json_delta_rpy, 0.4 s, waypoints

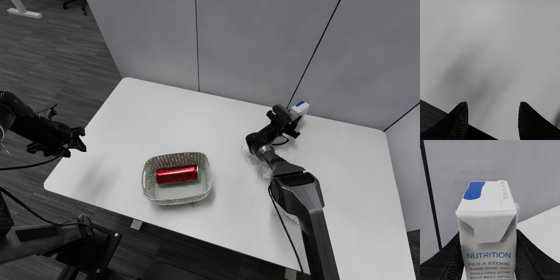R 617 -201 71, 83 -56 -7, -56 -83 0, 36. L 202 432 170, 15 -7 -99, 58 -80 14, 41. Camera 25 -39 703, 52 16 -84, 29 -96 0

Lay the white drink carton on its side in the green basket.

{"right": {"position": {"x": -1.4, "y": -3.9, "z": 2.9}, "rotation": {"roll": -0.5, "pitch": -0.6, "yaw": -1.1}, "grip": 0.26}, "left": {"position": {"x": -0.1, "y": 0.1, "z": -0.1}, "grip": 0.40}}
